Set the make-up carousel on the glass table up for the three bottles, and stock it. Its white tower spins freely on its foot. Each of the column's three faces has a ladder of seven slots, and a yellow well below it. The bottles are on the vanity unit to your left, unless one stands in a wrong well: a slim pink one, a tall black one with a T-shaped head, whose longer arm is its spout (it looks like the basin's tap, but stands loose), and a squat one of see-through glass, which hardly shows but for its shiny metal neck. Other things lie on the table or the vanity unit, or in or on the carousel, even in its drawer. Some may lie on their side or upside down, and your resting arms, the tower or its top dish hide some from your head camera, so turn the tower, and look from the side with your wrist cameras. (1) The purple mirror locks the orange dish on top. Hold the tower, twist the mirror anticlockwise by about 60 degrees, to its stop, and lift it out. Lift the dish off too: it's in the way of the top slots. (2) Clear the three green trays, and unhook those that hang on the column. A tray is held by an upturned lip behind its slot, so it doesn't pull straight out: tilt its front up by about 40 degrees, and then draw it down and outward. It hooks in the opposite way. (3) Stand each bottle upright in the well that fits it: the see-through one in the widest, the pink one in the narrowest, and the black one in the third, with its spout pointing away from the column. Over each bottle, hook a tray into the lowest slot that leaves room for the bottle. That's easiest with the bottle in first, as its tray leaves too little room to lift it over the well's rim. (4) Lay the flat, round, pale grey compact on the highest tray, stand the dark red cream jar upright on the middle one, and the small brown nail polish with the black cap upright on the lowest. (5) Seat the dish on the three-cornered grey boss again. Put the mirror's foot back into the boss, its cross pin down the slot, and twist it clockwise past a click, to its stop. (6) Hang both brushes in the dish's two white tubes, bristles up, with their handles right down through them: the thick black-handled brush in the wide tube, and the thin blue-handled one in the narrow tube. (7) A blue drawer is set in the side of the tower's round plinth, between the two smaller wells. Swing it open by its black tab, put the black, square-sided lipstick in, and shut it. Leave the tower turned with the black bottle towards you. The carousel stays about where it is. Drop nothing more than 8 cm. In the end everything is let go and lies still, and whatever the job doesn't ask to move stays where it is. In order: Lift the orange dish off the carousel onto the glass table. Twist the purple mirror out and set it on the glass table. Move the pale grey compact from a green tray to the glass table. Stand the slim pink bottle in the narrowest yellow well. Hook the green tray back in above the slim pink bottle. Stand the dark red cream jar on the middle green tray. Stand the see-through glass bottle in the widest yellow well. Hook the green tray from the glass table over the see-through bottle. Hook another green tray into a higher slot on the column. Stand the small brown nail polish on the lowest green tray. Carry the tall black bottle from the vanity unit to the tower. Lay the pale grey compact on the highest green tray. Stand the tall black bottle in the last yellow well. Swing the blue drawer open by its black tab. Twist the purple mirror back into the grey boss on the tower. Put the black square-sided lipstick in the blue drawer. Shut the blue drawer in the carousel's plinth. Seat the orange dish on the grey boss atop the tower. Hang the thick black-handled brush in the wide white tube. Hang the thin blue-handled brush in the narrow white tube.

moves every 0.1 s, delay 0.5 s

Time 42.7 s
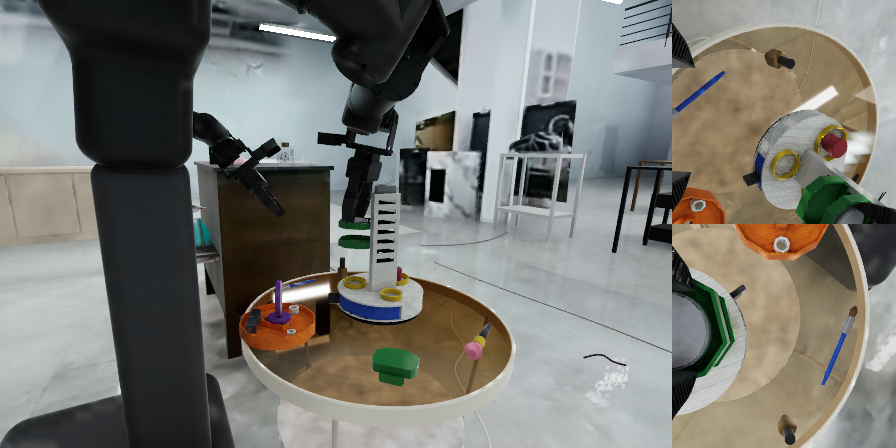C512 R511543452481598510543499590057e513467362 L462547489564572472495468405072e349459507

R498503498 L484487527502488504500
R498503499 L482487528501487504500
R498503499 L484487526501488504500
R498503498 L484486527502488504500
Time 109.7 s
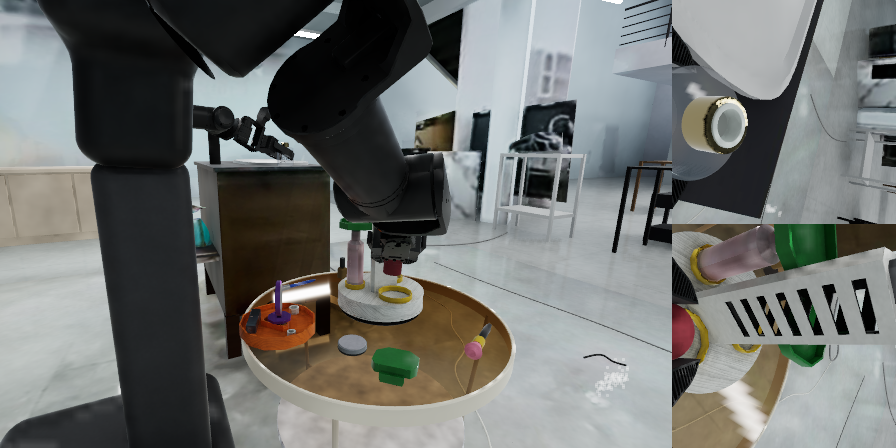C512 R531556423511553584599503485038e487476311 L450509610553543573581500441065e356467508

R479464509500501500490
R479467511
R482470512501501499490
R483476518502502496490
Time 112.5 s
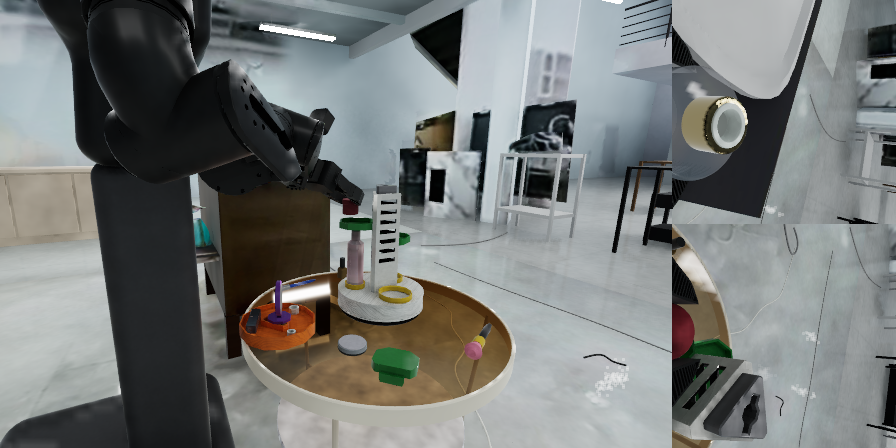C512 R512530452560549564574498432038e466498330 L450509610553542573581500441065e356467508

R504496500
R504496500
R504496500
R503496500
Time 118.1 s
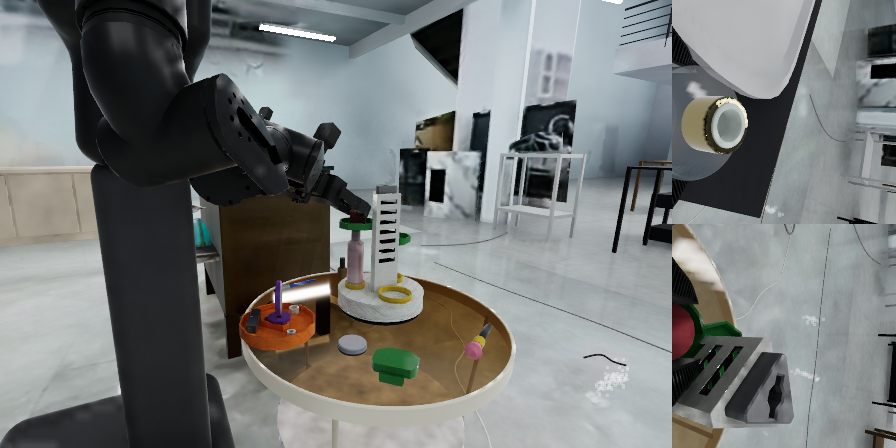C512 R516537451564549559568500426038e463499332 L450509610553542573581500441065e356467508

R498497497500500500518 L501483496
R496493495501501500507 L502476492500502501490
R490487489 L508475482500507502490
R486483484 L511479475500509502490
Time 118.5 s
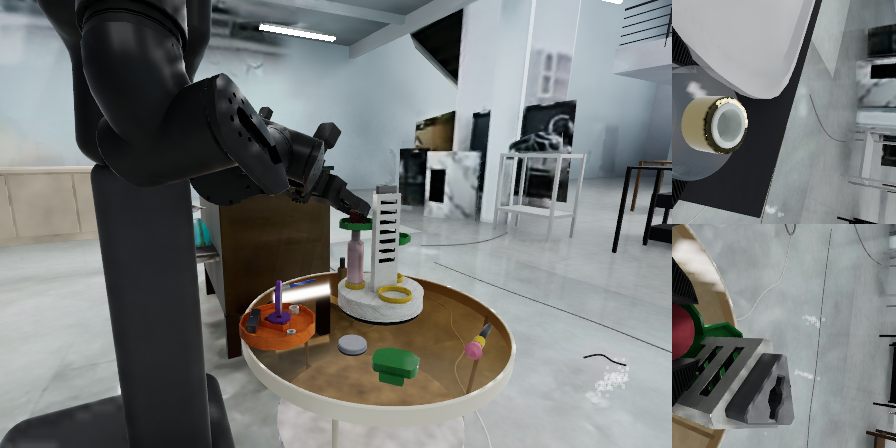C512 R516537451564549559568500427039e463499332 L450509610553542573581500441065e356467508

R485483484 L512484473500509502490
R496486478497497501460 L512492471500509502490
R506488470493494502460 L514500467500510503490
R515485472494495500460 L512504470500509503490
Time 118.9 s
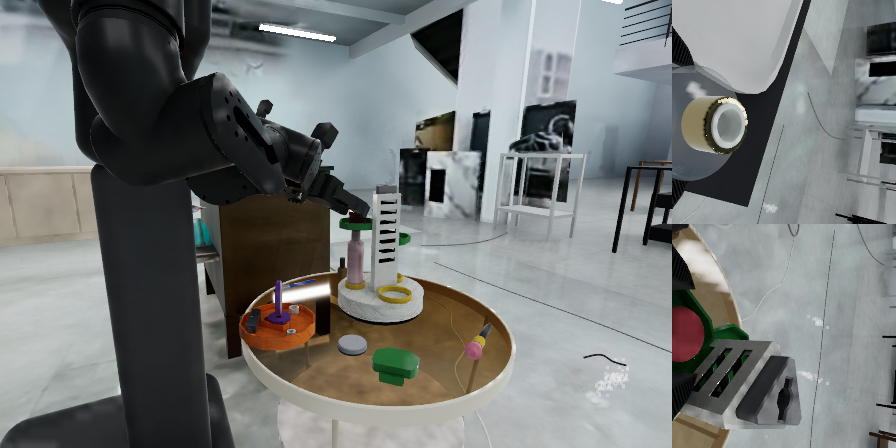C512 R513537450564550559568500427059e462498330 L451502608555543572580500440065e354465508

R516492476495494501475 L511507471500509502490
R517501476494492503487 L512512469499509501490
R522503476493492502495 L512514469499509501490
R522509481495491502500e517482485 L512515469499508501490
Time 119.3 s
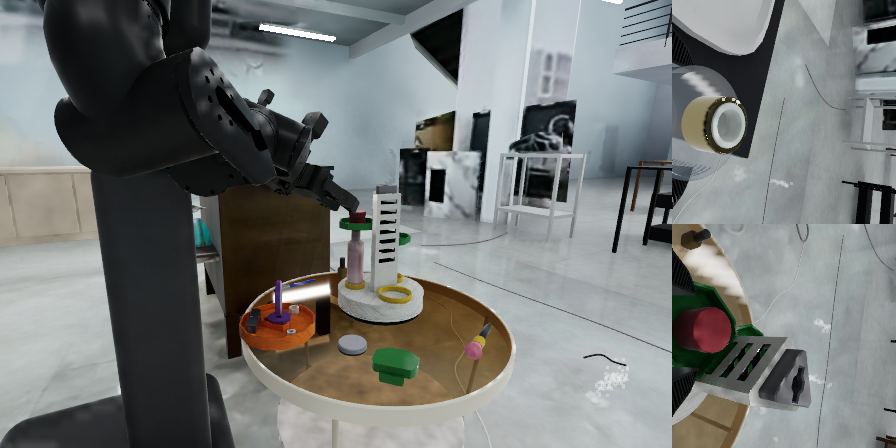C512 R508533441560554559570499429042e462495323 L457496597562544565571503430065e351462507

R521517484497490503500e515483486 L512516468499508501490e498506494
R521522483496491503500 L512517468499508501490e499507494
R522522490497491501500 L512517469499508501490
R522523496499490500500 L514516468499509501490
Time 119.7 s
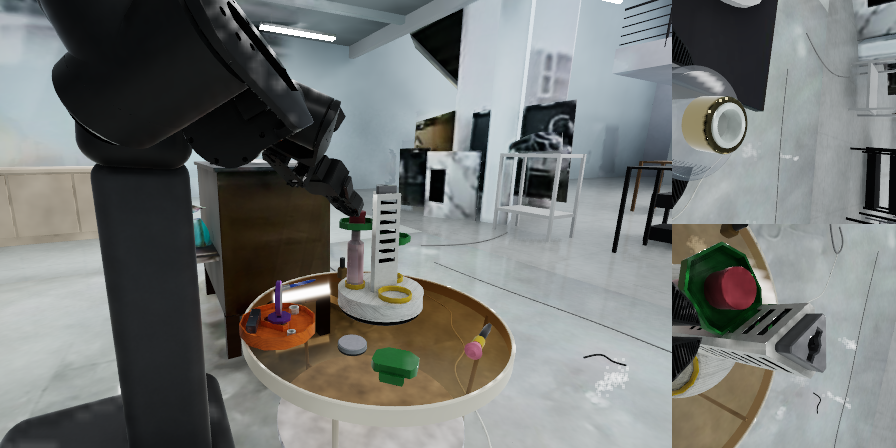C512 R513534431551563559578496438007e470488313 L462498585569545557562504421065e348462505

R519525498499490501500 L512516469499508501490
R520527502500491500500 L511517468499508501490
R521527508502491499500 L512516467499508500490
R518528510502491500500 L511516468499508501490
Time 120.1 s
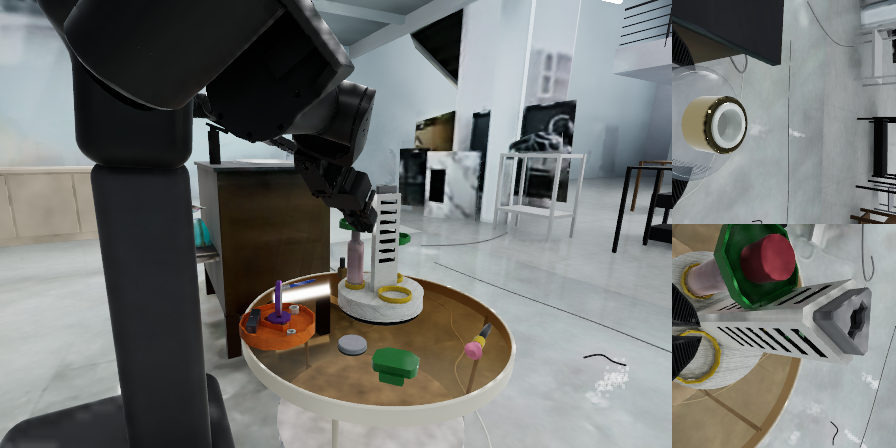C512 R519542425538569562587498450006e476481309 L467504573574546549553504415065e347463503

R518528511502491500500 L511516467499508501490
R519528512503491499500 L511516466499509500490
R517527511502492499500 L510515467498508500490
R513524510501495499500 L510515468499508501490
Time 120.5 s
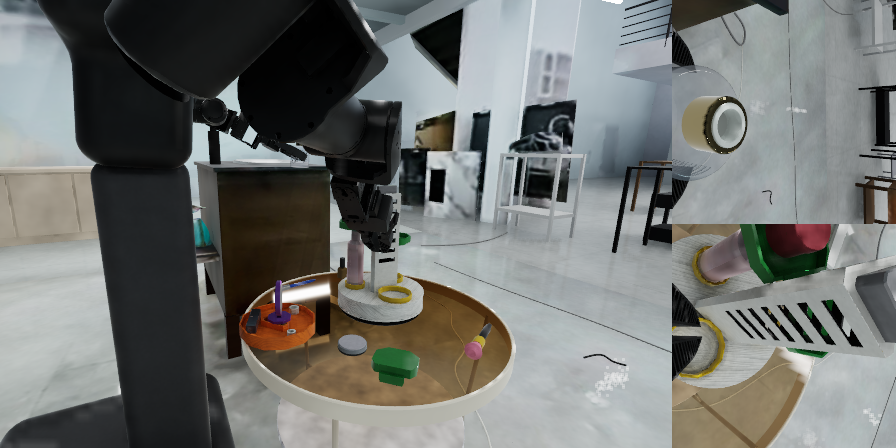C512 R526553425527569567593499464006e481480311 L472510562579546540543504410065e347464502

R509520512 L512514466499509500490e504508498
R506519512 L511514467499508500490e504509497
R505516512 L510515468499507500490
R505514510 L510515467499508499490
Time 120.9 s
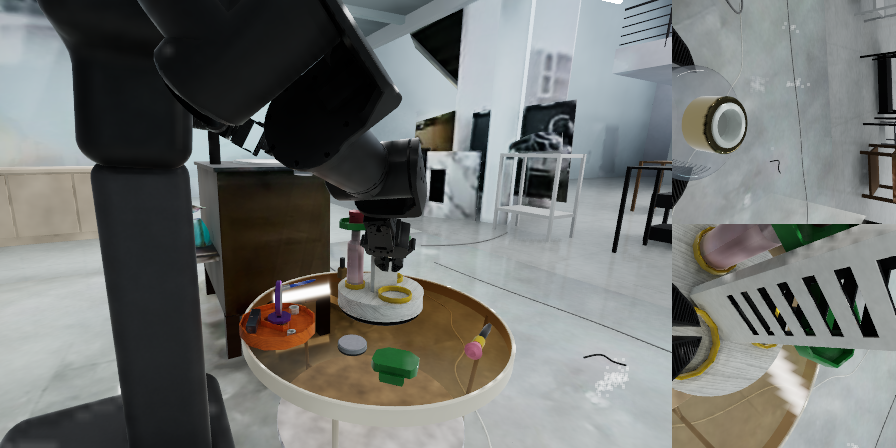C512 R531565429517567572597501477006e484484318 L477516549583547531533503406065e348465502

R504513510 L509515468499508499490
R503510506 L508516469499507500490
R502506504 L509517467499507500490
R503504502 L509516468499507500490
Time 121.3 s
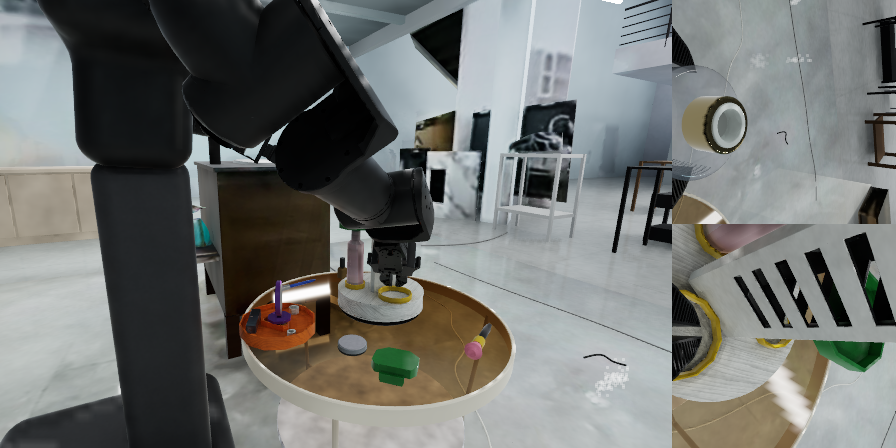C512 R534574433515567573598501480006e485488327 L481521536585547521523503403065e349467501

R502502503 L508517469499508500490
R502501503 L508518469499508499490
R501501502 L507518470498507499490
L506520470498506500490
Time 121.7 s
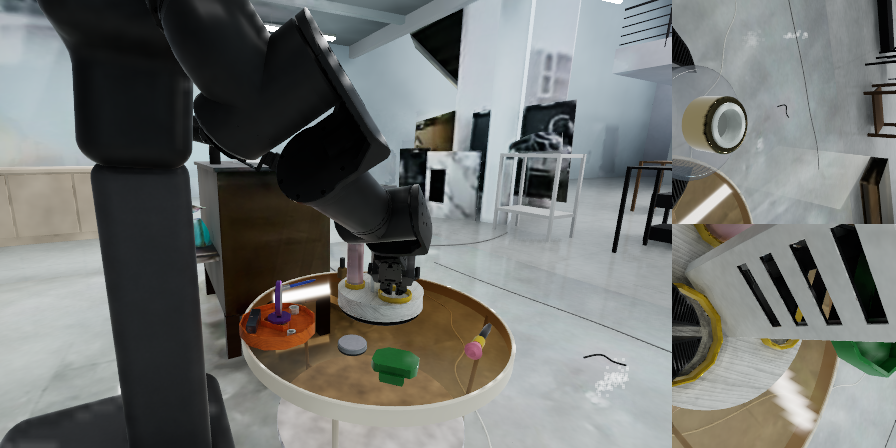C512 R535580435515567573598501480006e485491332 L485527524588546512512502401065e351470501

L506520470499507500490
L506520470499507499490
L506521471499506499490
R498501501 L505523470499506500490
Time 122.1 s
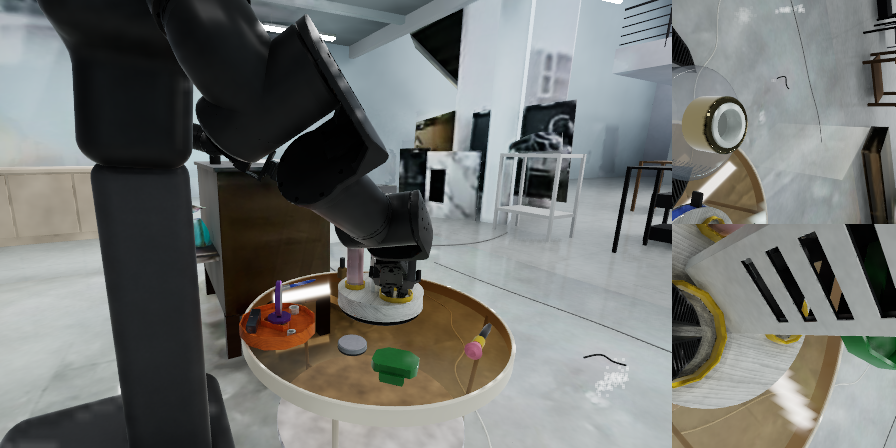C512 R535581435515566573598500479006e485491333 L488532513589546503503502400065e354473501

R497501500 L504522472499507500490
R496501500500501500500 L505522472499507499490
R493501499 L505524472499506499490
R492501498500502500500 L504523471499506500490
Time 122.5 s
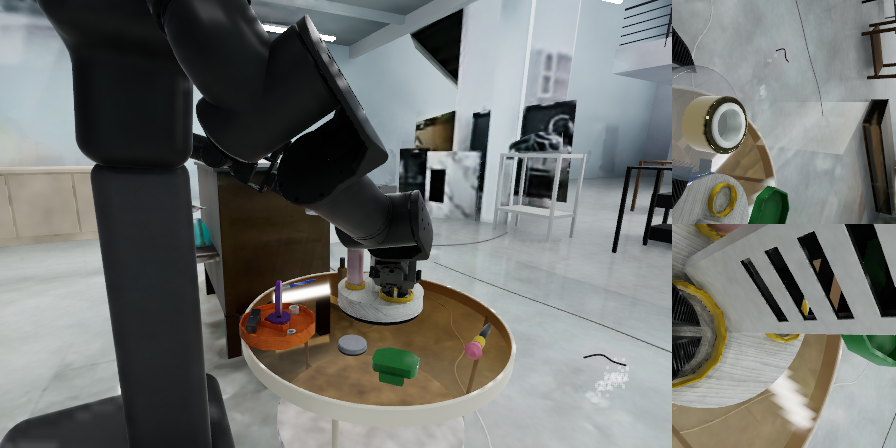C512 R535581435515566573598500479006e485491333 L490540502589545495493501400065e357478498

R493501498500503500500e490504496 L504520475499506500490
R493501498500503500500 L504516479499505499490
R494501499 L503515483500504499490
R494501499500502500500 L502513485500503500490
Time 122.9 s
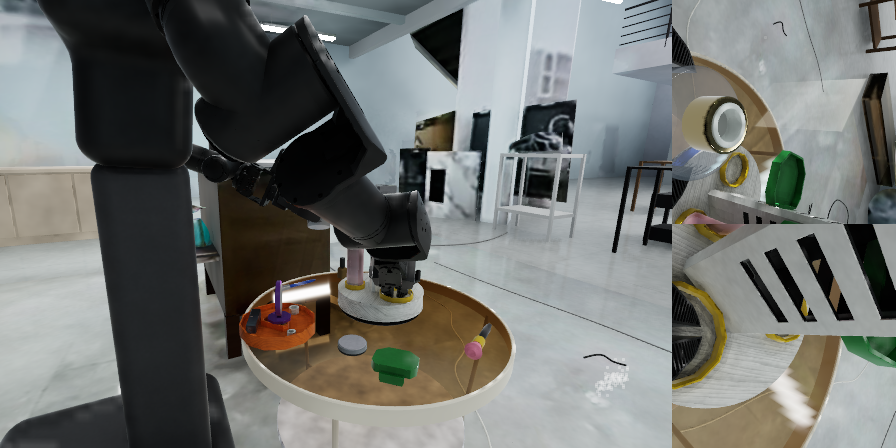C512 R535581436516566573598500479006e484491333 L493548491589544486484501401065e361484495

R495501499 L501510488
R496501499 L501507490499502500490
R498501499 L500505493
R495501499499502500500 L500502497
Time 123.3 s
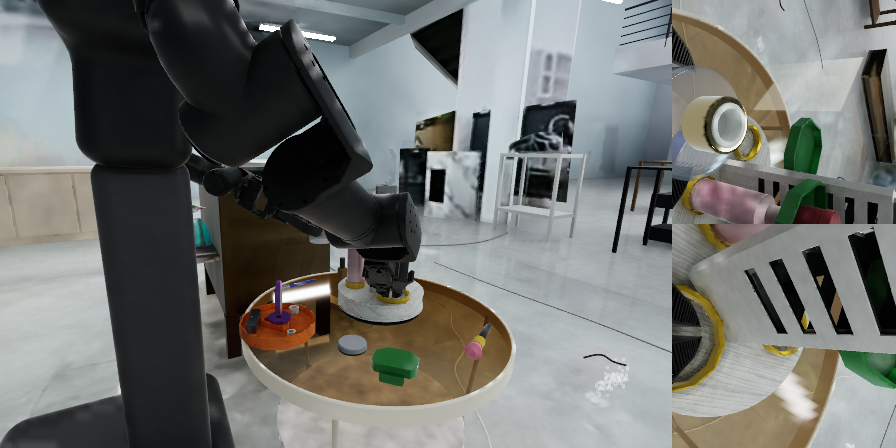C512 R533581435519566573597500475006e481492332 L495557480588542478476501403065e365489491

R492501499499504500500 L500501498
R490501499500504500500 L500501498
R491501500500503500500 L499501498
R492501500500503500500 L499500498
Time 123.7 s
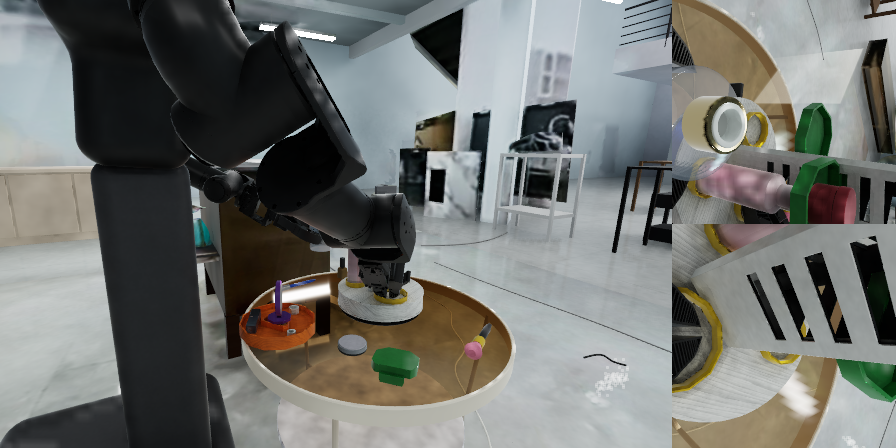C512 R531581435520566573596500473006e480493331 L495560476587542476473500404065e367491489

R495501500 L499500498
R497501500 L499501498
L499502498
L499502498
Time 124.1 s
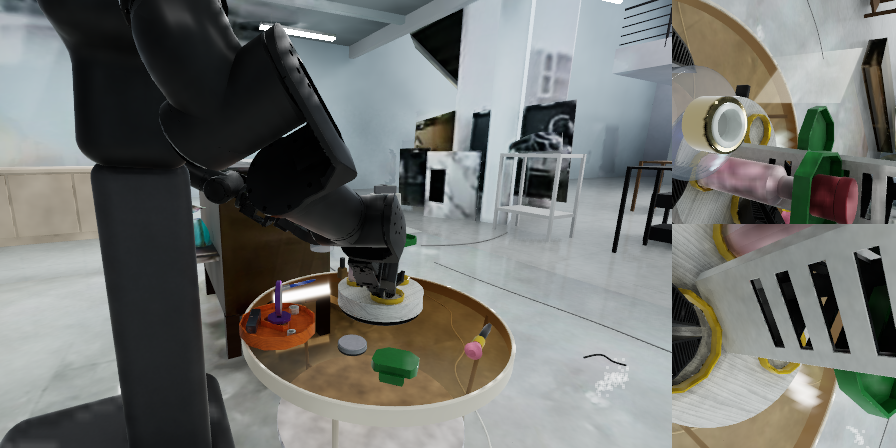C512 R529581435524566571595500468006e478493330 L495560476587542476473500404065e368491489

L499501498
L499501498
L499501498
L499501498
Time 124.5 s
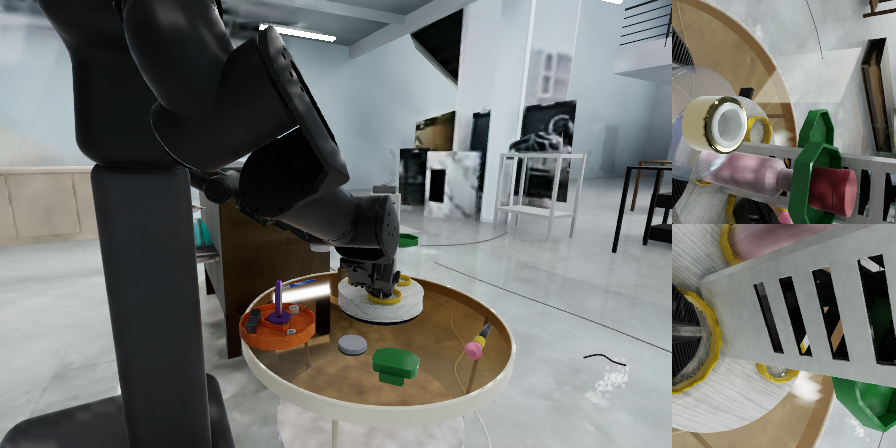C512 R528581435526566571594500466006e476494329 L496560476587542476473501404065e368491489

L499501498
hold
R492501501500503501500
R485501503500507501500
R480501507500508500500
R479501510500508500500
R481501512500509501500
R483501512500509501500
R486501513500509501500
R488501514500508501500
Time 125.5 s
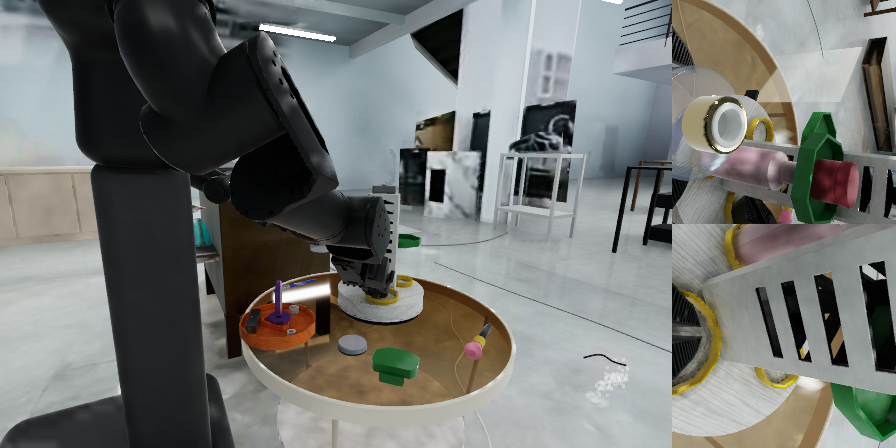C512 R525581435531566569592499460006e473495329 L495560476587542476473500404065e368491489

R491501516500508501500
R493501516500509500500
R496501517500509500500
R498501517500509500500
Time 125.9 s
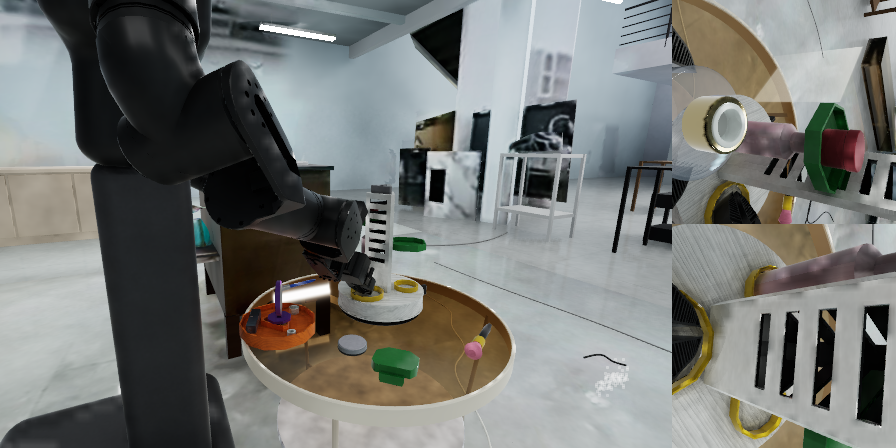C512 R519581440538566565586500450006e467498332 L495560475587542476473500404065e368491489

R501501516500509500500
R502502514500507500500
R502501509500505500500
R503501506500504500500e507500509
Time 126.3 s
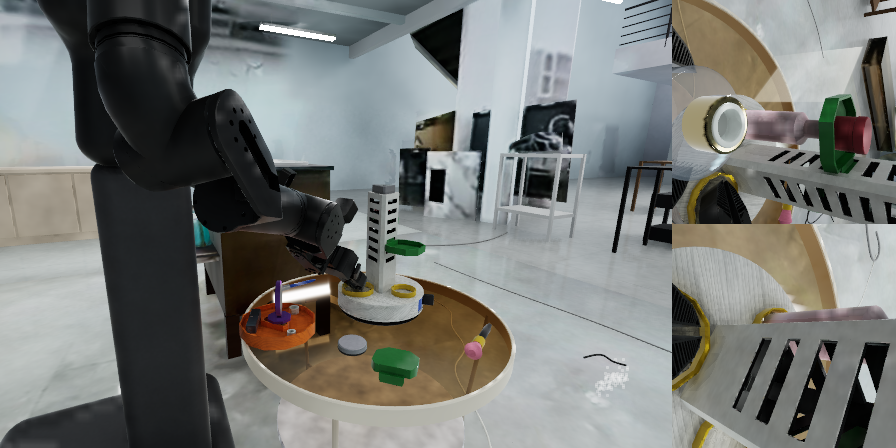C512 R516581447546566559578500438006e461501340 L495560475587542476473500404065e368491489

R504501506500504500500e510499508
R504501507499503499500
R503501504
R503501504500503500500
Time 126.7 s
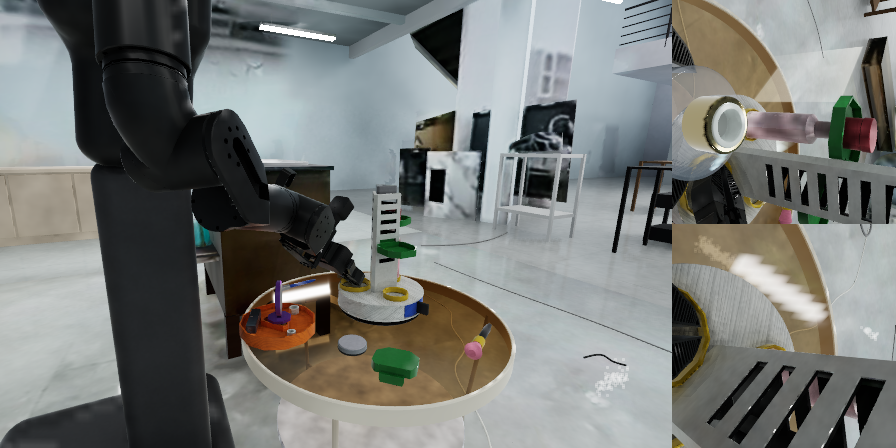C512 R515581453553566554571500430006e458503348 L495560475587542476473500404065e368491489

R504501504500504500500e508499507
R503502503e512498504
R502501502
R502501501
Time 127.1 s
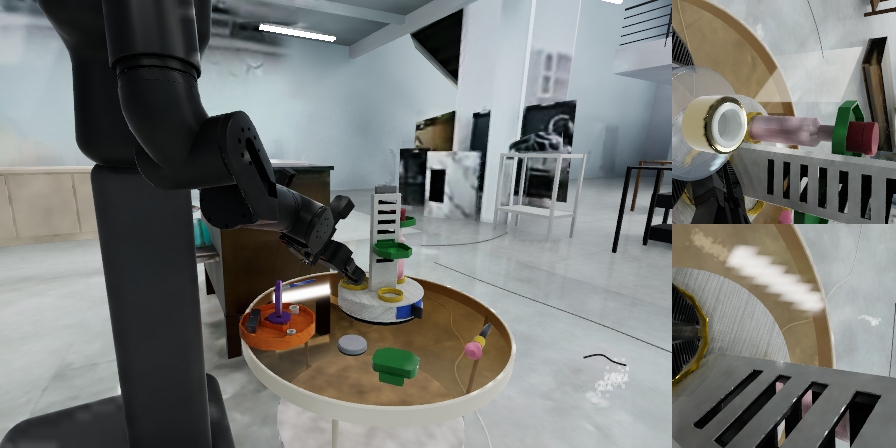C512 R516581456555566551567500426006e460503352 L495560475587542476473500404065e368491489

hold
hold
R500501498
R500501498
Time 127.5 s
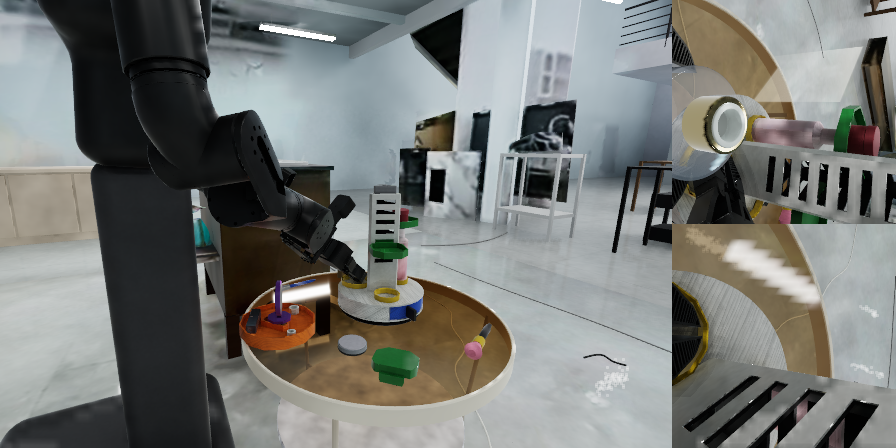C512 R517581458557566549564501423006e462503354 L495560475587542476473500404065e368491489

R500501499
hold
hold
hold
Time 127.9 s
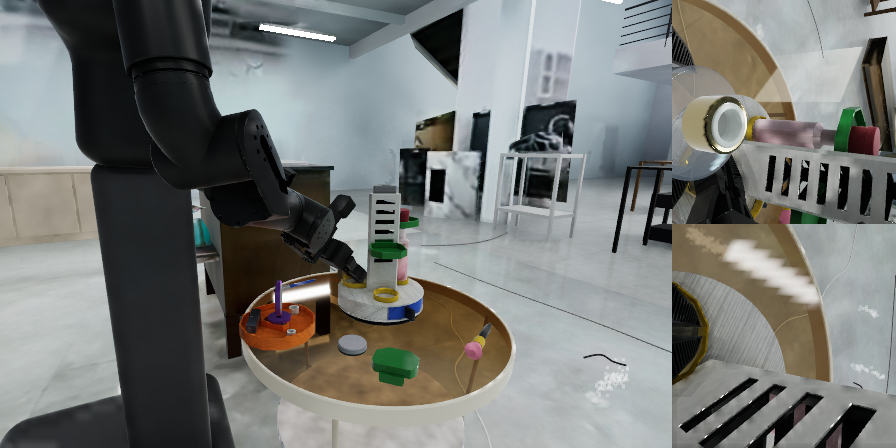C512 R518581458557566549565501424006e462503354 L495560475587542476473500404065e368491489

R500498499
R500494499
R499484498
R499474497
R494469493e506497478
R488469488502500499500e504497472
R485473488502499498500
R480483485507496496540
R476493480510493495540
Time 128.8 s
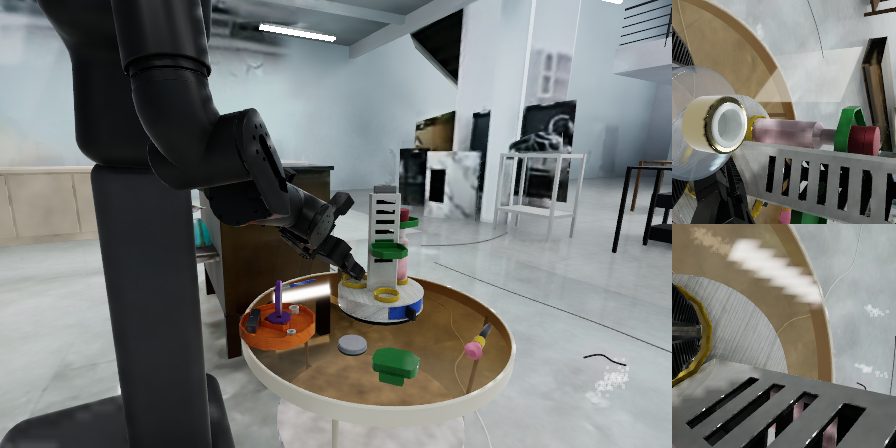C512 R516578457556567548565500424006e462502352 L495560475587542476473500404066e368491489

R479502478507494496540
R486502477509492496540 L505501495500501500490
R492500472512490494540 L509502491500502500490
R496506473505494496539 L508501493
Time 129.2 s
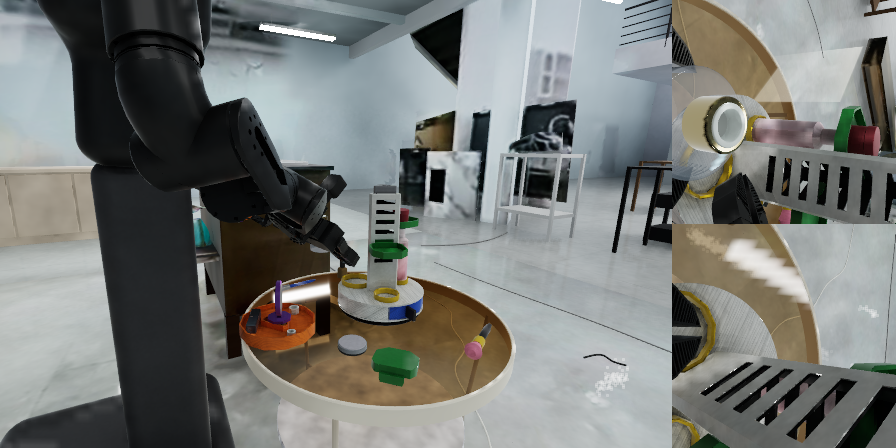C512 R511568452557565551565501424010e463501342 L495560475587542476473500404066e368491488

R502506476505493497525 L514503488501502500490
R510500476509490495513 L521506480501504500490
R514508468505492495500 L521503480500504499490
R511505470505494495500 L521504482500503500490
